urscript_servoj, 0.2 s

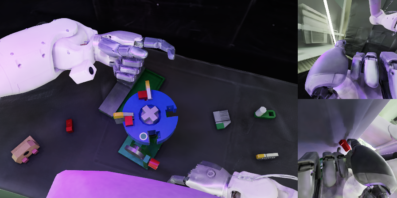R joints 74 -59 -26 105 -109 -11 18, 239 -73 20, -38 44 -81, -75 -67 -1, 36, tips -47 -71 200, -42 -113 200, -21 -75 99, -2 -79 92, 15 -87 82. L joints 91 -45 -13 75 6 53 5, 453 56 366, -54 -74 40, 48 -66 -58, 62, tips -55 62 200, -54 136 201, -20 75 102, 0 77 96, 19 83 84. Camera 187 3 796, 38 9 -92, 24 -97 0
servoj([1.2862, -1.0339, -0.4564, 1.8313, -1.8957, -0.1975, 0.3129]) # right
rq_move(160) # right
set_thumb([-0.047, -0.071, 0.200]) # right
set_index([-0.042, -0.113, 0.200]) # right
set_middle([-0.021, -0.075, 0.099]) # right
set_ring([-0.002, -0.079, 0.092]) # right
set_little([0.015, -0.087, 0.082]) # right
servoj([1.5931, -0.7856, -0.2274, 1.3158, 0.1057, 0.9229, 0.0844]) # left
rq_move(90) # left
set_thumb([-0.055, 0.062, 0.200]) # left
set_index([-0.054, 0.136, 0.201]) # left
set_middle([-0.020, 0.075, 0.102]) # left
set_ring([0.000, 0.077, 0.096]) # left
set_little([0.019, 0.083, 0.084]) # left

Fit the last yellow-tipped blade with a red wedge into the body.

servoj([1.2803, -1.0274, -0.4591, 1.8266, -1.8999, -0.2022, 0.3102]) # right
rq_move(153) # right
rq_move(86) # left
set_thumb([-0.055, 0.063, 0.200]) # left
set_index([-0.053, 0.135, 0.201]) # left
set_ring([0.000, 0.077, 0.095]) # left
